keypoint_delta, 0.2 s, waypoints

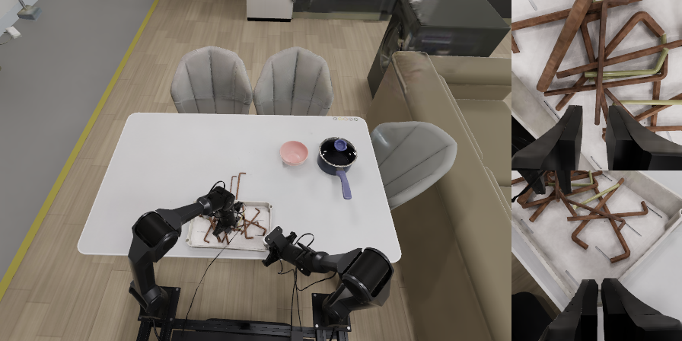R 51 992 341, -48 72 50, 72 0 70, 2. L -94 995 404, 6 100 -5, 57 1 82, 19. Camera 1045, 0 83 56, 100 0 0

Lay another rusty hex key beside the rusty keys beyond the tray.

R500500500497500497503500503 L502506500504500505499502498
